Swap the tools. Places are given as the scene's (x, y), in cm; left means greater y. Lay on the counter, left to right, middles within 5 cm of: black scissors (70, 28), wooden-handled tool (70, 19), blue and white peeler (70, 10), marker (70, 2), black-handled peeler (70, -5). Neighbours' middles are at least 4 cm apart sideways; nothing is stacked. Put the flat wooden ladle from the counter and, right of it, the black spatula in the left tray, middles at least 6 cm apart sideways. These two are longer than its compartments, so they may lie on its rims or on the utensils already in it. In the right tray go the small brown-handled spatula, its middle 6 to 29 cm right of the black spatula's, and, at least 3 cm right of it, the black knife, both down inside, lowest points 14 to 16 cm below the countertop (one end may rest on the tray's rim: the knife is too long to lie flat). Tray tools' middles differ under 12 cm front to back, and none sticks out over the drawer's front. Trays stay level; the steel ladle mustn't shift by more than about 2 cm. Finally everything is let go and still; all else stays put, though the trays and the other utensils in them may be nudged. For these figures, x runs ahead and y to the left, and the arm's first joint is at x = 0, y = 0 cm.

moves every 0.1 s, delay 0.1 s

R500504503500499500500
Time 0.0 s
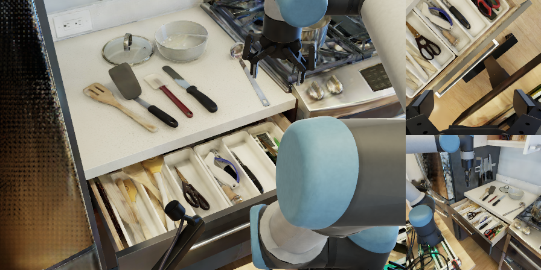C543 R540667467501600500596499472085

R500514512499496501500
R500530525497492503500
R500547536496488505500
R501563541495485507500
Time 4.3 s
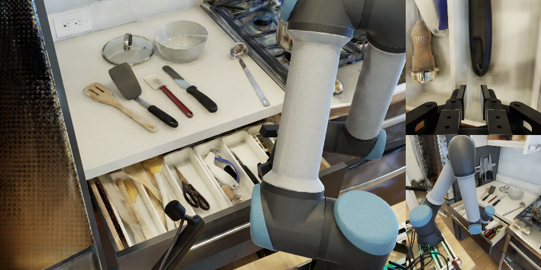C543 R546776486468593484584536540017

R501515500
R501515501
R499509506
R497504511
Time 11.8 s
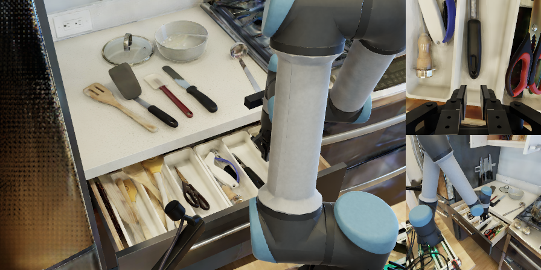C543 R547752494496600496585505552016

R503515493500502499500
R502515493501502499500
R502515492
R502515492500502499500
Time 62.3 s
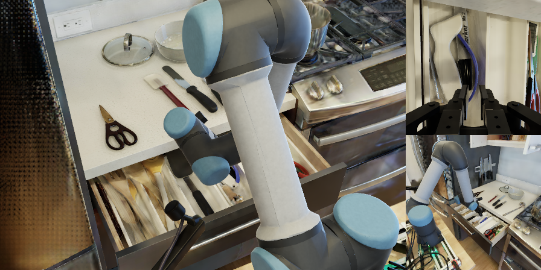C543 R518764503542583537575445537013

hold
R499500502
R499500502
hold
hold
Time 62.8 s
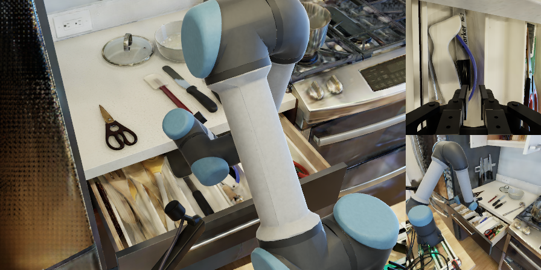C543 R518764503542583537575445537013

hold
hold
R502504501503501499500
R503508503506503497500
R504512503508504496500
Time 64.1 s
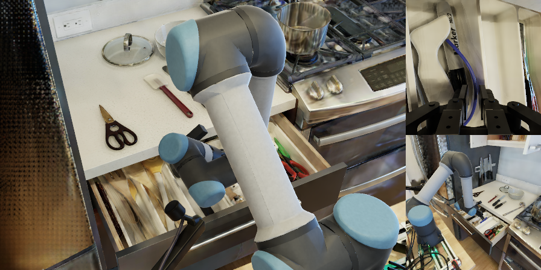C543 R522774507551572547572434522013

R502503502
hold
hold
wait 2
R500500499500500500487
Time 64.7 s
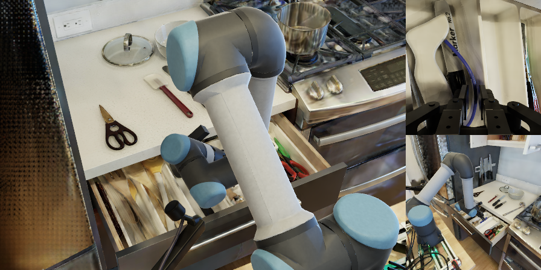C543 R523774508551572547572434522013

R499499499500500500487
R499499499500500500488
R500499499499500500494
R502487497499500503494
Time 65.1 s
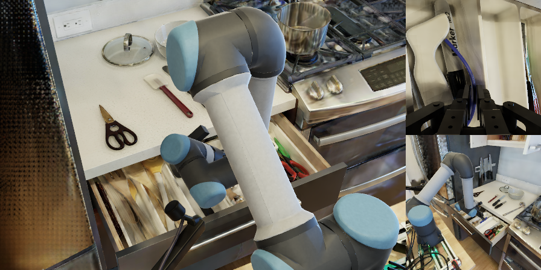C543 R523774507551572547572434522006

R504475494499500505494
R508470489499500511494
R510474485499501516494
R511477483499501520494
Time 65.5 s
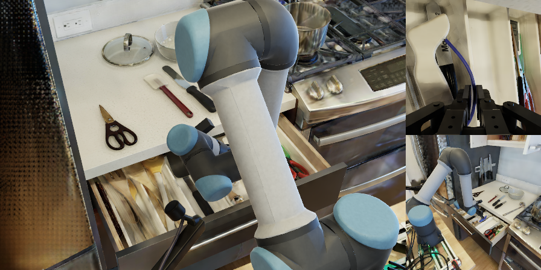C543 R525766504542578545579444523006

R510476484499501520494
R508465488498500517494
R506453491498500515494
R503444497498500511494
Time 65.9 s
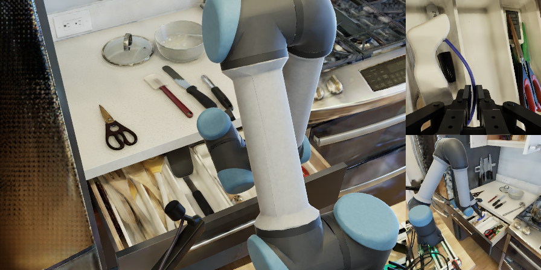C543 R528754499524587543590464524006

R502443499498500509494
R501452501498500506494
R501461500499500504494
R500480500
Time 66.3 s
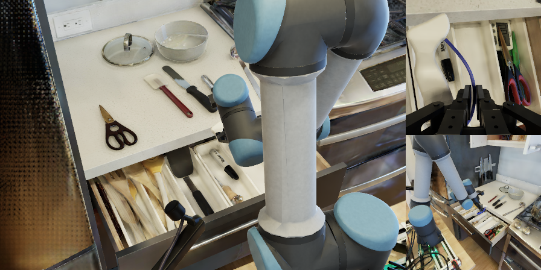C543 R529737498516590540593473525006

R500491500
hold
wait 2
R497499504
R488500515499499500494
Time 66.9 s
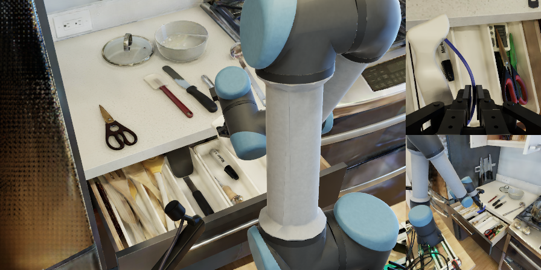C543 R528734498515590541593473525006

R474500529498498500494
R460501541497496499494
R448501547496496499494
R440501549496495499494
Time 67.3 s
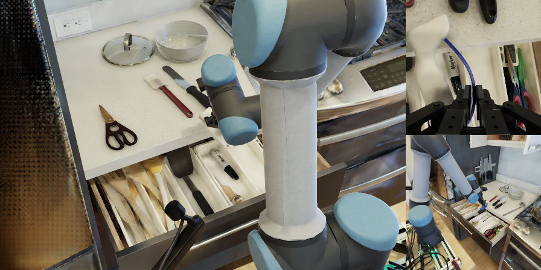C543 R516734512514591538592473529006

R434501547496495498494
R432501542496494498494
R434501535496495498494
R441501527496496498494
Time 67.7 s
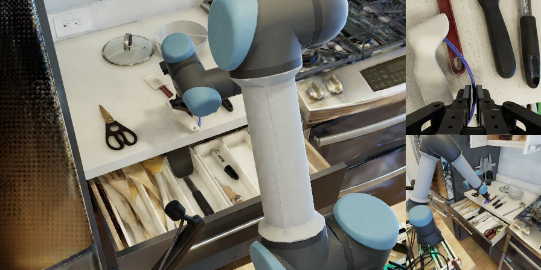C543 R491734528513593535589473537006

R453501518497497498494
R470502510498498499494
R487502504
R496502501
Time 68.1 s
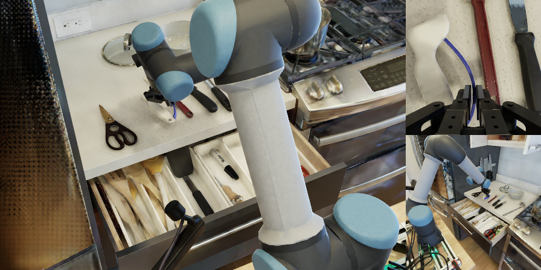C543 R479734533514594532588473540006

hold
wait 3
R500504500
R500508500
R500511500
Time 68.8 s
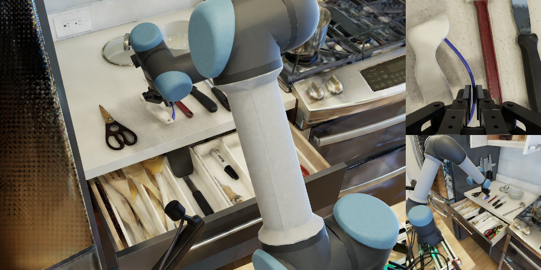C543 R478736533514594532588473540006

R501512499
R501508499
R501504499
hold
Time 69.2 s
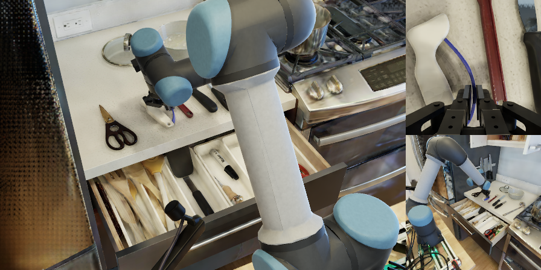C543 R478738533514594532588473540006

hold
R501501499500500499514
R500500500500500499509
R500500500500500500509
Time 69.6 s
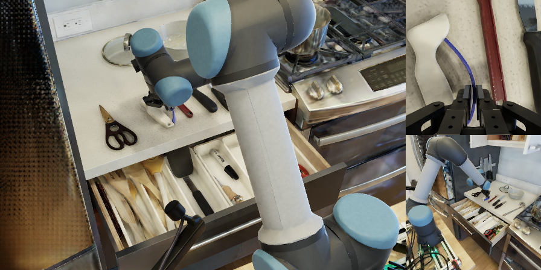C543 R479738533514594532588473540015

hold
hold
hold
hold
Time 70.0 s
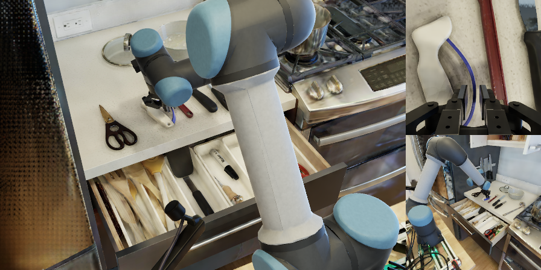C543 R479739533514594532588473540015

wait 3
R500489500
R500478500
R500472500500500500522
R500474501501500500522
R499483501501500500522
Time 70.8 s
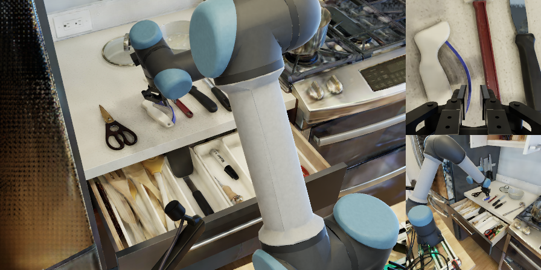C543 R479731532514594532588473540028

R499491501501500500509
R499497500
R500498500
R500498500
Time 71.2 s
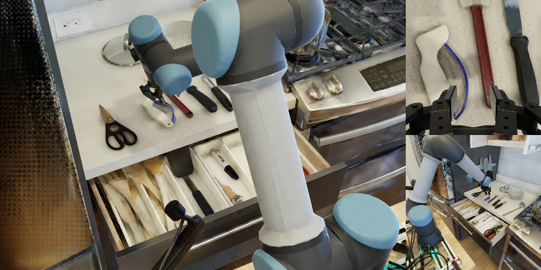C543 R479729533514593533588473540037

hold
R503500505497499500500
R512504519491496501500
R525507535484493503500
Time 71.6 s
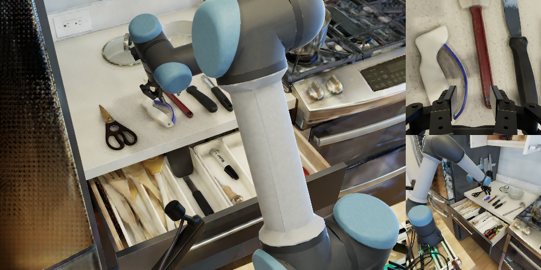C543 R480729535514595529587474542037

R537508545479491505500
R543505546478490508500
R541502539481492509500
R530502526487495507500
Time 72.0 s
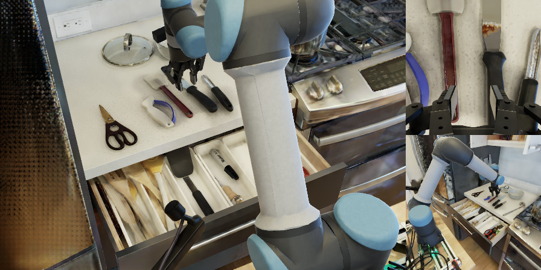C543 R494730551503600505582495556037

R514503511494498503500
R504504503
R500503500
R500503500
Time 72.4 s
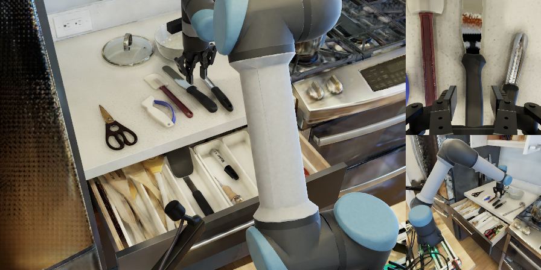C543 R497730554500600501581499558037

R501503500
R501503500
R500502500
hold
hold
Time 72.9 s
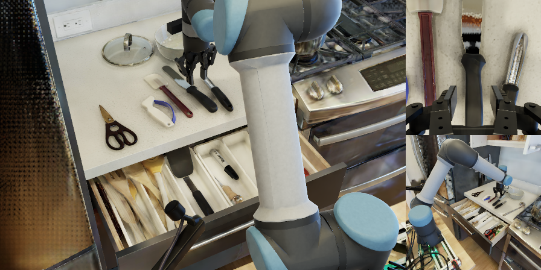C543 R497730554500600500581500558037

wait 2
R500506500
R500511500
R500515500
R500515499
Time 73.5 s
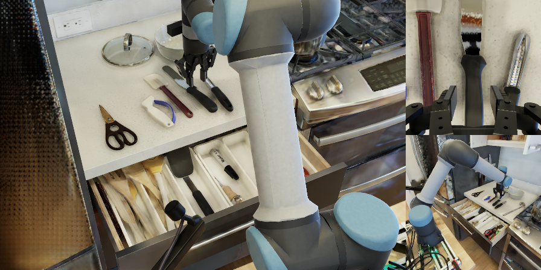C543 R497733554500600500581500558037

R501515499
R501515499
R500515499
R500516499
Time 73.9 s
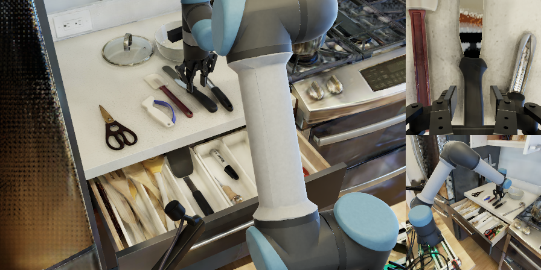C543 R497738554500600500581500558037

R500516498
R501517498
R500511498
R500506499
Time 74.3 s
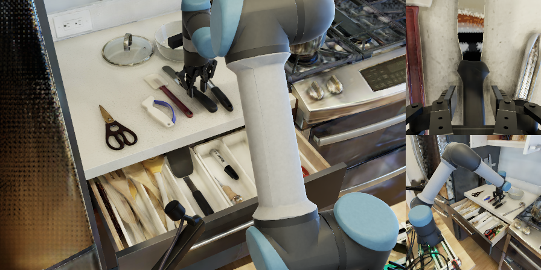C543 R497743554500600500582500558037

hold
hold
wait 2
R500499500500500500463
R500498500500500500463
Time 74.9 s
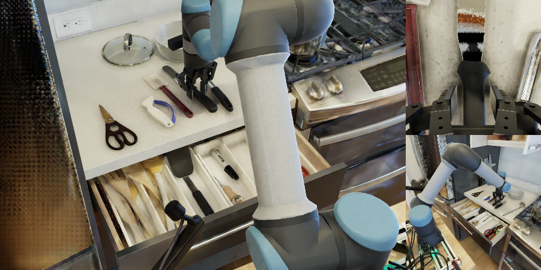C543 R497744554500600500582500558030

R500498500500500500464
R500498500500500500476
R503484494500500500475
R505470489500500500475
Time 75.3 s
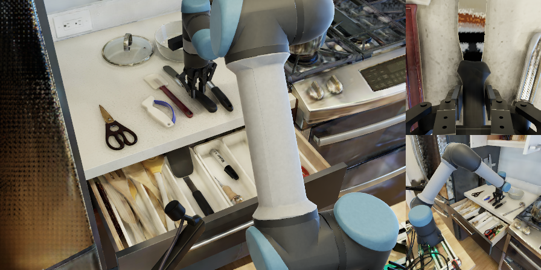C543 R498743553500600500581500558025

R508462485
R508465484
R506478490
R503489496
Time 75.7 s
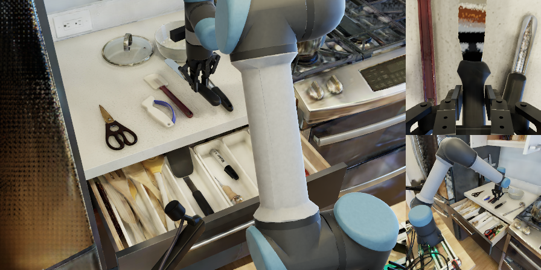C543 R500731548500600500581500558025

R501497501
R501497500
R501497500
R501498500
R500498500
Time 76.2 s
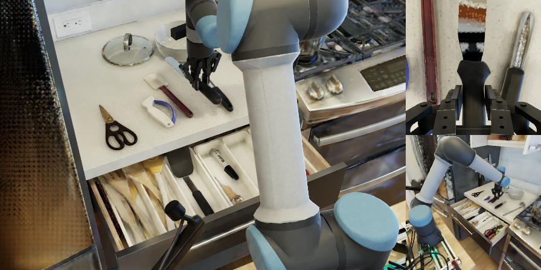C543 R500731548500600500581500558025

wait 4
R505499497
R521498488499502499490
R542497473498504498490
R561496456496505497490
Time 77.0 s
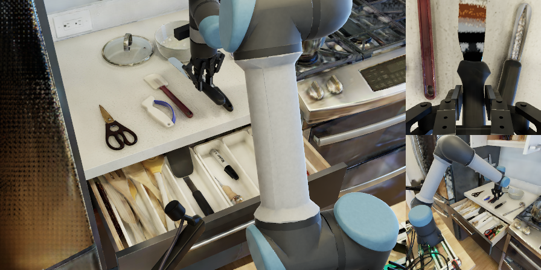C543 R507730543501600498583500556025

R573496441496505497490
R577498428495506497490
R575501419495506496490
R567504414494506496490
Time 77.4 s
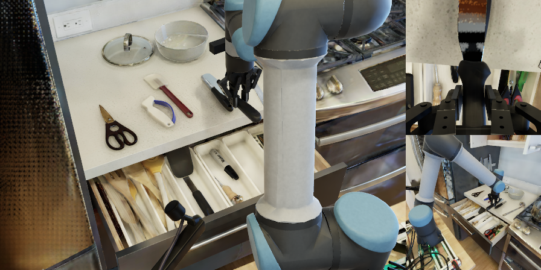C543 R534729518505600492587500550025

R556507415495506497490
R543509423496505498490
R531509438497504498490
R518506461498502499490
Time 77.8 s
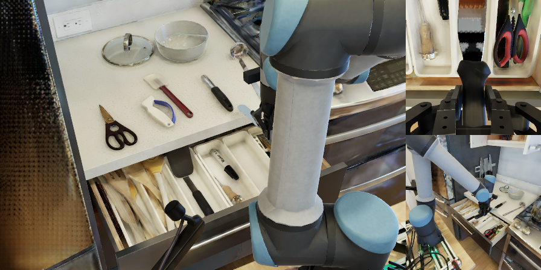C543 R551732489507599486590500544025

R508503483
R502501496
hold
hold
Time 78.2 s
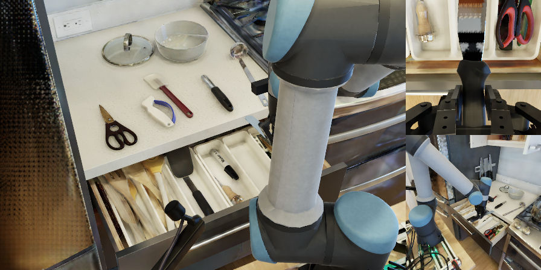C543 R553733485507599485590500543024

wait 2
R501506500
R501512501499500499490
R500516501
R500517501
R499516501499500500490
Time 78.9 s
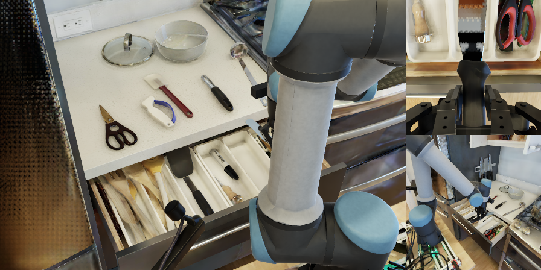C543 R553737485508598484590500543024

R500517500
R499516500498500499490
R499516501
R499516502
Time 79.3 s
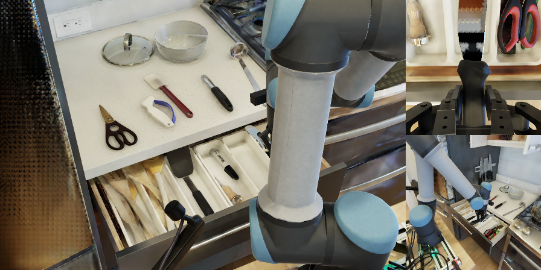C543 R553743486509598483590500543024

R499516503
R498516504499500500490
R496515505
R495513508
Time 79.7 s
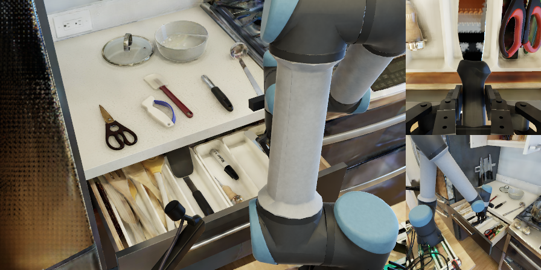C543 R553749487509598482590500543024

R494511511
R493508513
R492507514
R492505514
